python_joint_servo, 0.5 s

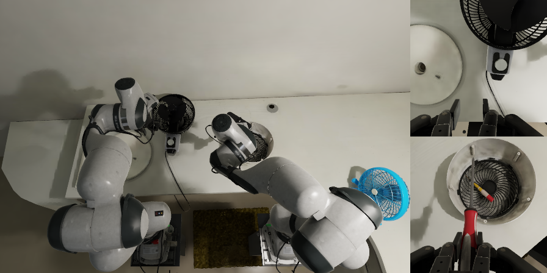R joints -2 -24 43 -148 -1 134 77, 363 -70 241, 23 -19 -95, -62 -79 0, 25. L joints 7 -26 -5 -144 -3 118 2, 400 321 295, 0 -1 -100, 3 -100 1, 35. Camera -136 37 1275, 46 2 -89, 0 -100 -2
right.servo_j([-0.028, -0.420, 0.748, -2.585, -0.016, 2.333, 1.347])
right.gripper.move(0.025)
left.servo_j([0.126, -0.448, -0.091, -2.520, -0.049, 2.064, 0.027])
left.gripper.move(0.035)

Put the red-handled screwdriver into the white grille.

right.servo_j([-0.021, -0.413, 0.557, -2.691, 0.055, 2.411, 1.114])
right.gripper.move(0.000)
